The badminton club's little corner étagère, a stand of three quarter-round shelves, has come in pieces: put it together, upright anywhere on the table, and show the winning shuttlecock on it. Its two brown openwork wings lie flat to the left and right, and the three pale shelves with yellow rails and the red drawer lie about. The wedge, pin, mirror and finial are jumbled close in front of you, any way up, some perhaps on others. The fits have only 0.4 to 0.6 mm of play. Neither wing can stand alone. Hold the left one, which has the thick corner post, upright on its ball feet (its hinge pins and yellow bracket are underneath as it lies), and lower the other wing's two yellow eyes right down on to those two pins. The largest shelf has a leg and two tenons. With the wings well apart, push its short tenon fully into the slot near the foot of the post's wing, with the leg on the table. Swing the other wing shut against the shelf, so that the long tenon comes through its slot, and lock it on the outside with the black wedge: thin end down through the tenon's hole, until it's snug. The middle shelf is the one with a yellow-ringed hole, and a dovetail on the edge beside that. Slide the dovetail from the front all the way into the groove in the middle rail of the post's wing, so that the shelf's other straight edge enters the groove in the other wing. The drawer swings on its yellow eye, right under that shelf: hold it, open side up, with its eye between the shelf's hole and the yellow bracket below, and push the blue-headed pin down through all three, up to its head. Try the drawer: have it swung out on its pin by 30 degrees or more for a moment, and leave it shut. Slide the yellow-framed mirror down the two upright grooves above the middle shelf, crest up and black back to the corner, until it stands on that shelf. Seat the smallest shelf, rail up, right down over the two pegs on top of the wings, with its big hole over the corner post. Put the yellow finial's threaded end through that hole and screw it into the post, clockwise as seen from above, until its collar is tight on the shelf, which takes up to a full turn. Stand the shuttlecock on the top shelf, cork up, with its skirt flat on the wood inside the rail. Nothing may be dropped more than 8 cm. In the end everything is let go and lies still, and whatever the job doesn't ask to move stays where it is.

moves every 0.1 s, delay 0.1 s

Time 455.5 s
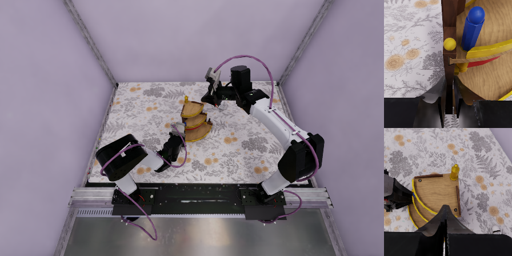C559 R508648378413536533534495594000 L484701367524522595597500475010

R529507458496491493500
R529515459497487492500
R530532464495483490500
R531544469494479490500
R523541473493481492500
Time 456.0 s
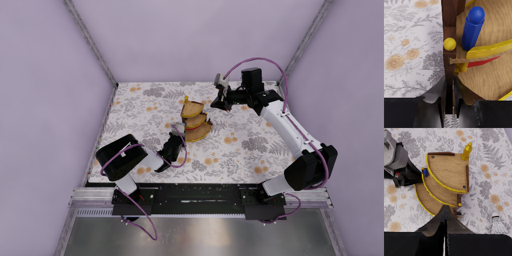C559 R519650370414543525523490597000 L484701367524522595597500476010

R521544477492479496500
R520542480492477499500
R516528482493481502500
R511524494494485505500
R503520501494487507500
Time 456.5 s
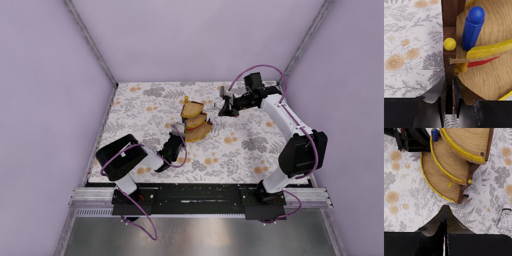C559 R528667369414551507504494600000 L484701367524522595597500476010

R494519512495490508500
R489522520494493507500
R489516512494495506500
R487511512495496506500
R485508513496497507500
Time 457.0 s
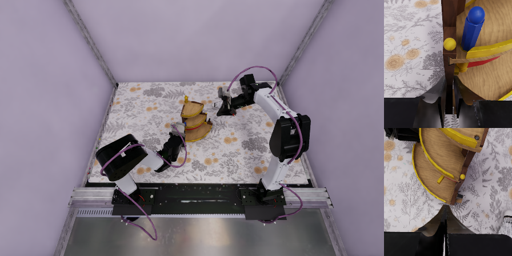C559 R527677378413549499497497600000 L484701367524522595597500476010

R484510514496497507500
R483514512495497506500
R484514507494497506500
R483511504494497506500
R484507501495497506500
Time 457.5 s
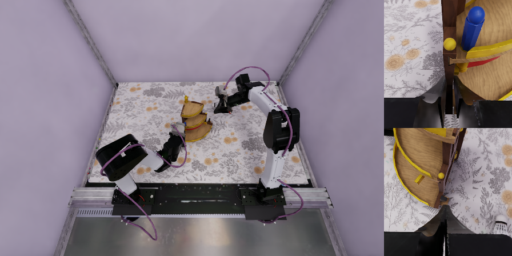C559 R524684387412547498496495600000 L484701367524522595597500476010

R485506501494497505500
R486505499494497505500
R486505498493497505500
R487505495493498505500
R487505494493498505500
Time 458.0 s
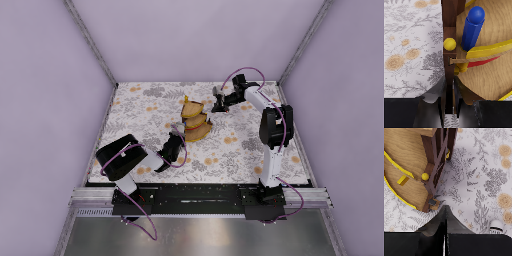C559 R522688391412547498494494600000 L484701367524522595597500476010

R485503493493498505500
R484503491493498505500
R483502489492498505500
R483501486492498505500
R485501485492499504500
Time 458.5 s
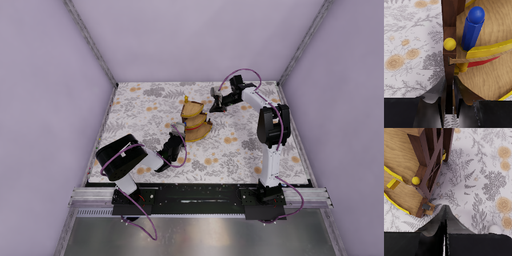C559 R519690393411546498494492600000 L484701367524522595597500476010

R486503483491499504500
R487505480490498504500
R488504480490498503500
R490501481491498503500
R492501481491499503500
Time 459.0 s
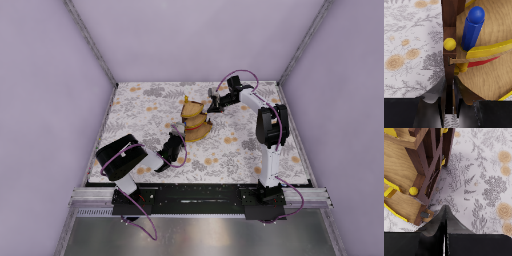C559 R516691393411545498493492599000 L484701367524522595597500476010

R494501481490499503500
R495501482490499503500
R494497483491498503500
R494497483492498503500
R495498484492498503500
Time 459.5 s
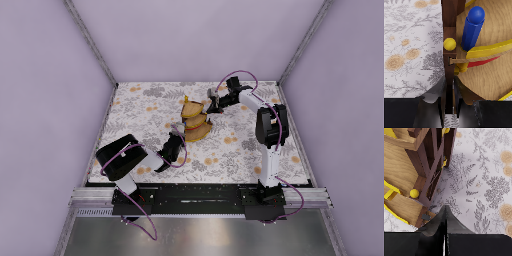C559 R515692392410544497494494600000 L484701367524522595597500476010

R497498486493499502500
R499498490495499501500
R500497495
R500496498
R500496501
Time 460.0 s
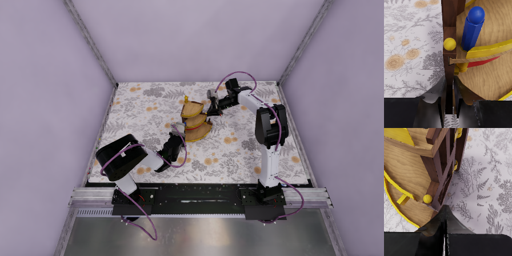C559 R514692388410542492492502600000 L484701367524522595597500476010

R500496502
R500496503
R500496503
R500496503
R500496503
R500496503
R500496503
R500496503
R500496503
R500497502
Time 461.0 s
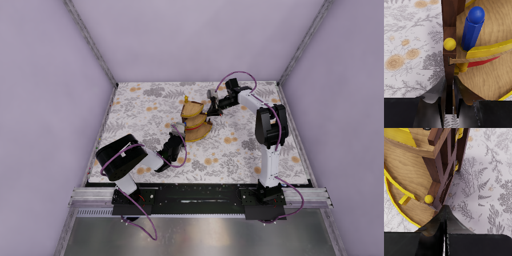C559 R514692388410542492492502600000 L484701367524522595597500476010

hold
hold
R500501498
R499502495
R499502493501501500500
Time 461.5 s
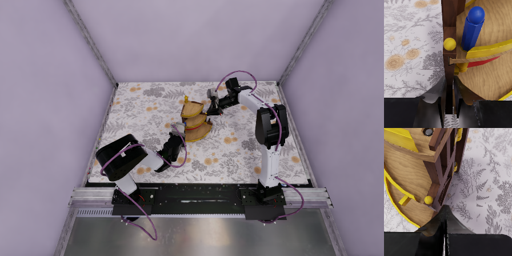C559 R514690388410542493492501600000 L484701367524522595597500476010

R499504491
R499507490
R498509492
R498511492497502499500
R497512491496502498500
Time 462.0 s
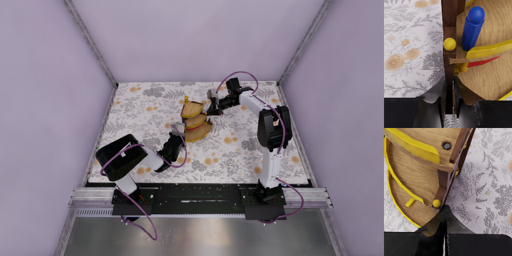C559 R513689386409541494492496600000 L484701367524522595597500476010

R497512491495502498500
R497512491495501498500
R498512491494501498500
R498512491494501498500
R498512491494501498500
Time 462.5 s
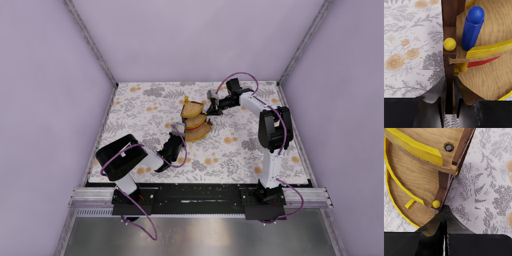C559 R513688386409541496493495600000 L484701367524522595597500476010

R498512491494501498500
R499512491494500498500
R499511492494500498500
R499511492494500498500
R499510492495500498500
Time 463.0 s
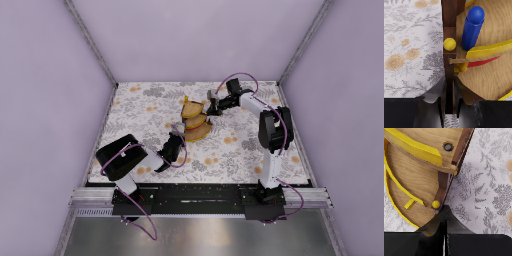C559 R513689386409542497494495600000 L484701367524522595597500476010

R499509493495499499500
R499508493496499499500
R499507493496499499500
R499507493496499499500
R501506496496499499500
R502505498496500500500
R503504501497500500500
R504504503
R506506504496500500500
R507507505494500500500
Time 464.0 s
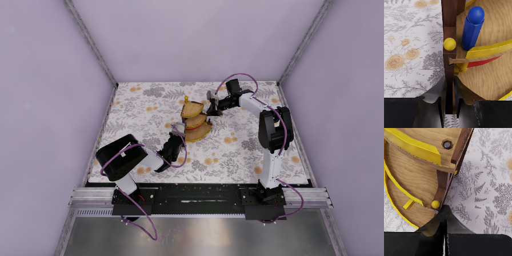C559 R513689386409542497495495600000 L484701367524522595597500476010

R507507505495500500500
R507507505496500501500
R507506505
R506506505
R506506505
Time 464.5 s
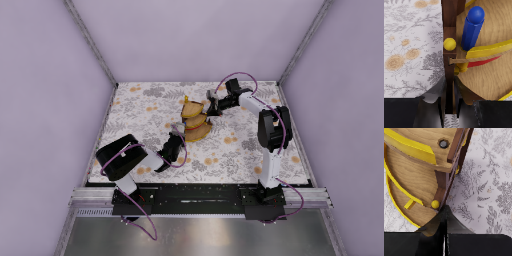C559 R513690386410543496495499600000 L484701367524522595597500476010

R506506505
R506505505
R504501506
R502495506503499502500
R500491507504499502500
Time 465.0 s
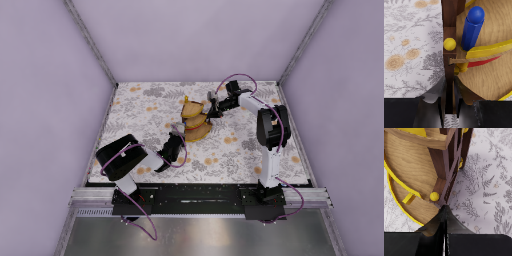C559 R515694386410543493494504600000 L484701367524522595597500476010

R499492506504500502500
R499493505503500501500
R499496504503500501500
R499496504503500501500
R499496504503500501500
R499496504503500500500
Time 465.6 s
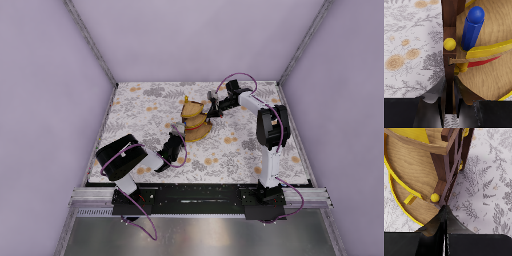C559 R514692386410542492493504600000 L484701367524522595597500476010

R500497504
R500498504
R501498503
R501499502
hold
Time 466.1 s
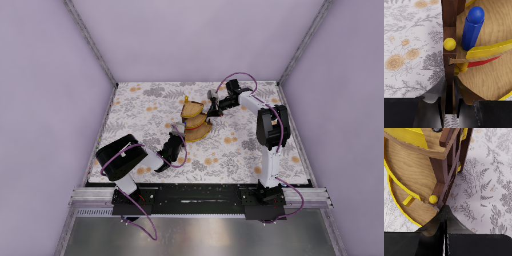C559 R514692386409541493493502600000 L484701367524522595597500476010

hold
L501500500500500500514
L501500500500500500512
L501500500500500500511
L504500499
L505500498500503499500
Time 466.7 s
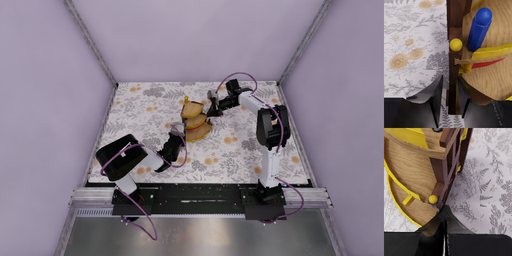C559 R514692386409542493493502600000 L482701367521522595598500478021

L505501498500503499500
L505501498500503499500
L505501498499503500500
L504503498
L503502498
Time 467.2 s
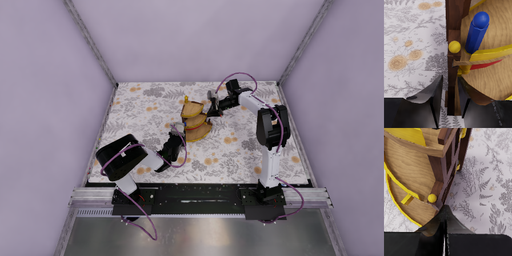C559 R514692387410542493493502600000 L483700367523521595597499477021

L502502499
L501502499
L500502499
hold
hold
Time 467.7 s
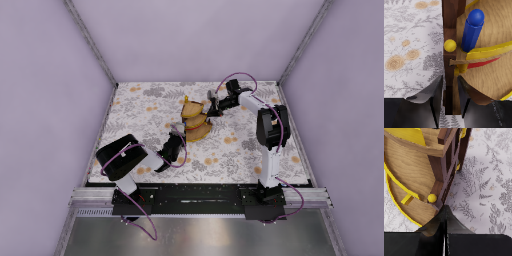C559 R514692387410542493493502600000 L484701367524522595597500476021

hold
hold
hold
L500498501
L500498501
L500498501
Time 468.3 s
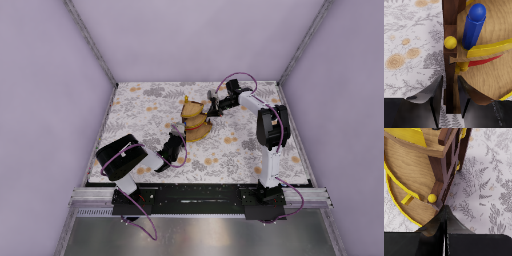C559 R514692387410542493493501600000 L484701367524523594597500476021

L500498501
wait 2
R503499500 L497498493500499500500
R507498500 L494499485499498501500
R512496502499499500500 L490495474
R516495504 L488493463
R520495506500499500540 L488498469498499501500
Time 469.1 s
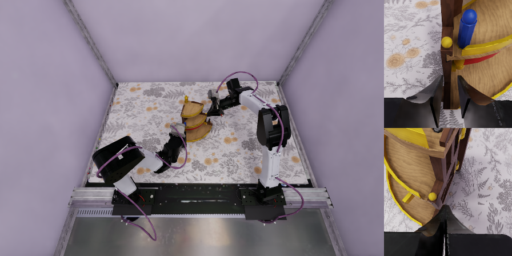C559 R516689388410543494493499600000 L484698362524521595597499476021

R522501505500499500540 L489503481498499502500
R526506504501498499539 L489510492498498503500
R530507506502498499509 L490514494497499505500
R535505510504498499505 L490514494498499504500
R539507512504498499500 L491513494498499504500
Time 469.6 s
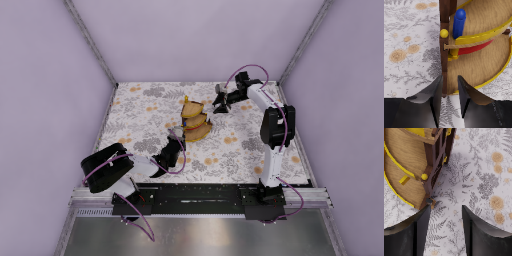C559 R526681393410544500493486599045 L484695359524520595597497476021

R536511510502498498500 L491513494498499504500
R536512510502498498500 L492512494498499504500
R535511509502498498500 L493510495498500503500
R537510511503498498500 L496507497
R529514507 L499504498
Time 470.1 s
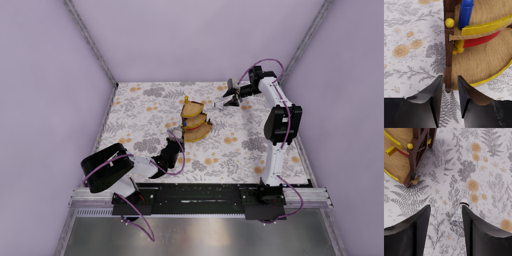C559 R540675401411545506492472596045 L481698358523522595597499477021

R530517510500500497500 L500502499
R530519513500501496500
R534517519502502494500
R526521519500504492500
R518527516498506490500
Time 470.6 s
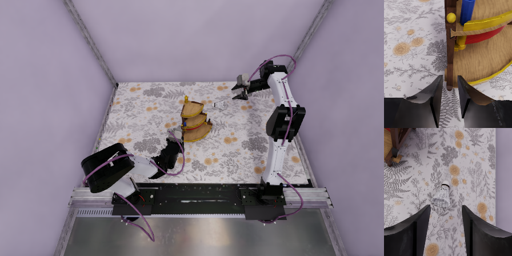C559 R552670409413548515493458591045 L481698358523523595597500477021

R508533512495507489500
R503533513495508488500
R494530513496512485500
R486527512497515482500
R479525509498518479500
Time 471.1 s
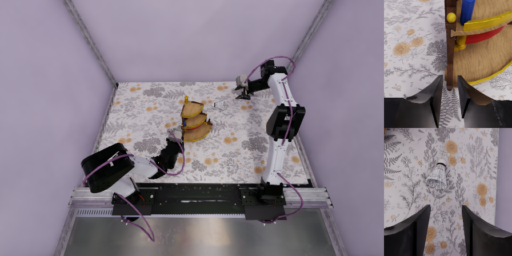C559 R554680412423561520495463593045 L481699358523523595597500477021

R477521511500520478500
R480524512500522477500
R484528513499523477500
R487532513499524476500
R488533511498525476500
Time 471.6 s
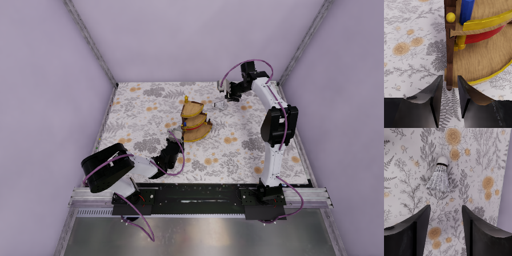C559 R543685414446578532500462592045 L481699358523523595597500476021

R488535509498525476500
R488539508497525475500
R487541510498524475500
R488544509497523475500
R490544503496521476500
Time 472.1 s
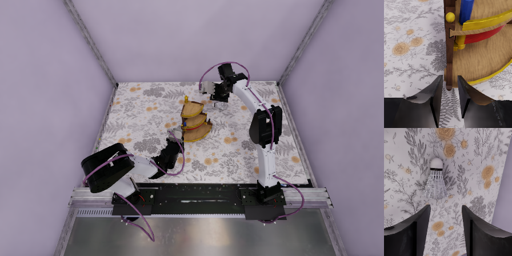C559 R533689417476587543509458590045 L481699358523523594597499476021

R493541500496519478500
R500535498496515483500
R502531498496513486500
R502529499496511488500
R500527501497509490500
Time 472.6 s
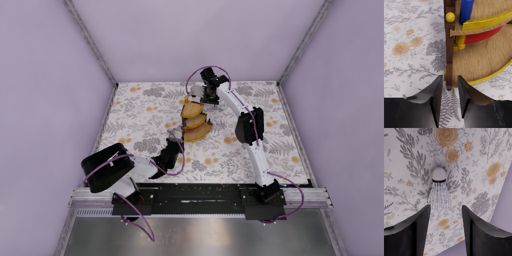C559 R529694418495589545514456589045 L481699358523523594597499476021

R499532498496507491500
R500536495495505492500
R502535497495504494500
R502534500497504495500
R502532503498504496500
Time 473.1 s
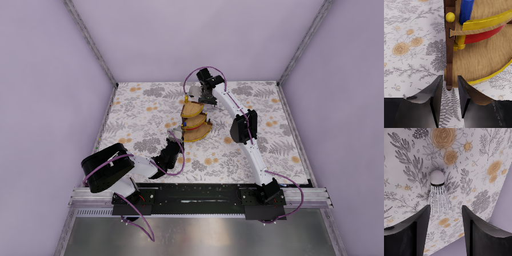C559 R528697419500590544514456589045 L481699357523523594597499476021

R501531503498504496500
R501531503498503496500
R501529503498503496500
R502527501498503496500
R502524501498503496500
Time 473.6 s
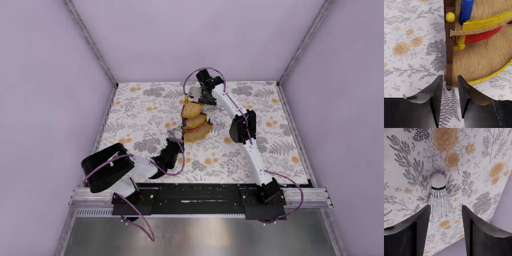C559 R527699420500590544514456589045 L481699357523523594597499476021

R502525500498503496500
R501523500498503497500
R501516499498502498500
R499507499
R498501500
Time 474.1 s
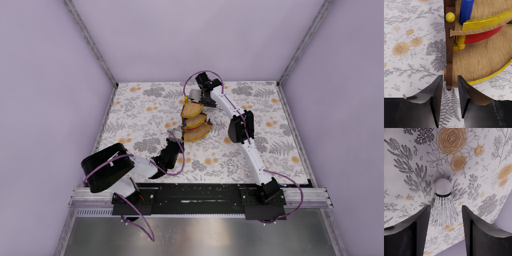C559 R529705419505591541515458590045 L481699357523523594597499476021

R498497501
R498497501
R499497501
hold
hold
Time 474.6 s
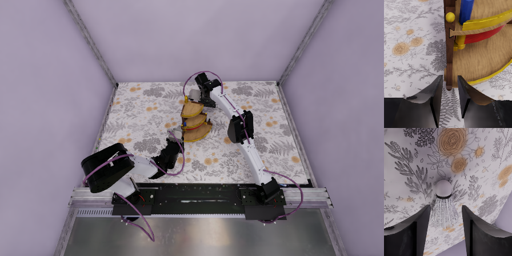C559 R528705420505591542515458589045 L481699357523523594597499476021

hold
R501505503
R501510506500499499500
R502514508
R502514507
R504514504
R505509505
R504507506
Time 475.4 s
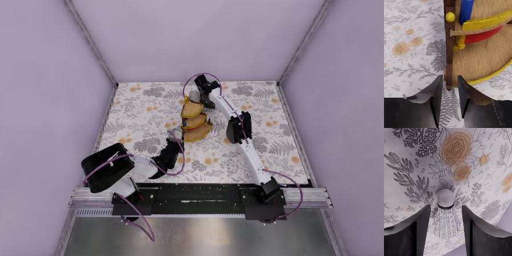C559 R527709421505591542515458589045 L481699357523523594597499476021

R505508506
R505511506
R506514506
R506514504
R505511504
